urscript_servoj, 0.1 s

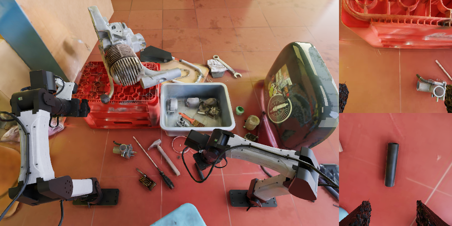R joints 63 83 67 -70 3 38, 122 -130 134, 7 3 -100, 41 -91 0, 44. L joints 12 77 99 -84 7 10, 274 390 316, 48 -3 -88, 0 -100 3, 94. Camera -142 7 937, 54 2 -84, 1 -100 -1
servoj([1.0939, 1.4442, 1.1638, -1.2289, 0.0476, 0.6606]) # right
rq_move(137) # right
servoj([0.2053, 1.3363, 1.7210, -1.4676, 0.1261, 0.1696]) # left
rq_move(0) # left

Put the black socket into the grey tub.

servoj([1.1674, 1.4280, 0.9549, -0.9777, 0.0932, 0.8356]) # right
rq_move(139) # right
